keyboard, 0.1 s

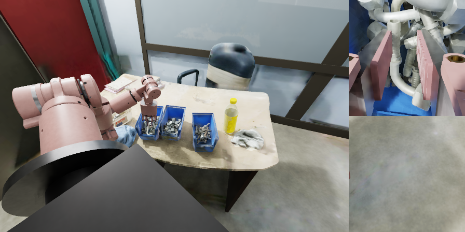R 732 714 38, 52 66 53, 72 -2 -69, 81. L -155 652 657, -10 98 17, 99 11 -2, 19. Base. Head 44 42. Camera 724, 0 67 74, 100 1 0

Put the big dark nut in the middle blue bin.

L> r5 s3 x1
